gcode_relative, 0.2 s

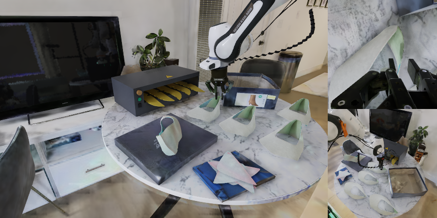R 613 -124 87, -5 -16 -99, -90 -41 11, 26. Camera 144 627 445, 69 -56 -45, -64 -77 -2

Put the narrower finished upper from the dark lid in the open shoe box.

G91 G1 X-0.5 Y6.2 Z25.3 A1.2 B-1.4 C-5.7 S26.7
